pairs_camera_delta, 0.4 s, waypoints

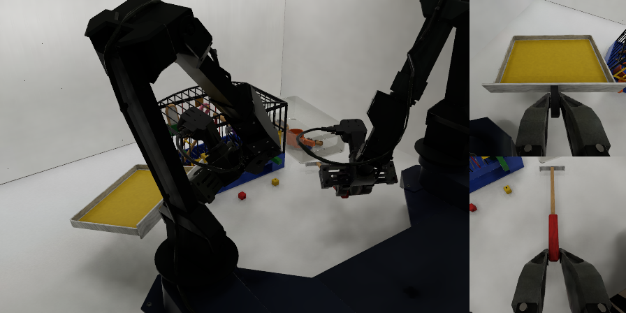R 235 77 1040, -5 41 91, 99 -6 8, 15. L -89 70 879, -67 44 60, 40 -46 79, 12. Camera 668, 0 -87 -50

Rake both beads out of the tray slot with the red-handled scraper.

R: position x=+5 y=-5 z=+50 rotation rx=+5.8 ry=+18.0 rz=+8.3 grip=-15 | L: position x=+0 y=+0 z=+0 rotation rx=+0.0 ry=+0.0 rz=-0.1 grip=-12
